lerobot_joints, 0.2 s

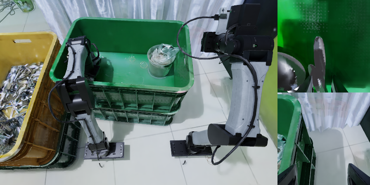R joints -4 81 117 -75 0 0, 330 -254 522, 78 -6 -62, -8 -100 0, 59. L joints 8 111 105 -84 -6 22, 358 295 256, -2 10 -100, -25 -96 -9, 23. Camera -120 33 941, 48 0 -87, -3 -100 -2
{"right_j1.pos": -4.0, "right_j2.pos": 81.0, "right_j3.pos": 117.5, "right_j4.pos": -74.8, "right_j5.pos": 0.3, "right_j6.pos": 0.2, "right_grip.pos": 60, "left_j1.pos": 7.9, "left_j2.pos": 111.1, "left_j3.pos": 105.2, "left_j4.pos": -84.3, "left_j5.pos": -5.7, "left_j6.pos": 22.4, "left_grip.pos": 24}

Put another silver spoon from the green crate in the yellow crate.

{"right_j1.pos": -4.0, "right_j2.pos": 81.0, "right_j3.pos": 117.5, "right_j4.pos": -74.8, "right_j5.pos": 0.3, "right_j6.pos": 0.2, "right_grip.pos": 61, "left_j1.pos": 7.9, "left_j2.pos": 112.2, "left_j3.pos": 105.2, "left_j4.pos": -84.2, "left_j5.pos": -6.0, "left_j6.pos": 22.4, "left_grip.pos": 0}
